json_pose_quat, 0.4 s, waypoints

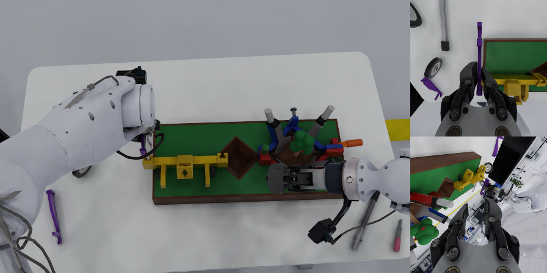R 379 -87 222, 21 82 -53, -25 57 78, 30. L 544 192 131, 25 -1 -97, -3 -100 0, 6. Camera 139 72 1019, 39 -2 -92, -6 -100 0
{"right": {"position": [0.379, -0.087, 0.222], "rotation": [0.152, -0.061, 0.873, 0.459], "gripper": 0.030}, "left": {"position": [0.544, 0.192, 0.131], "rotation": [0.001, 0.992, -0.014, 0.125], "gripper": 0.006}}

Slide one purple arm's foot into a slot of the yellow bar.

{"right": {"gripper": 0.031}, "left": {"position": [0.540, 0.187, 0.126], "rotation": [0.002, 0.992, -0.014, 0.126], "gripper": 0.000}}
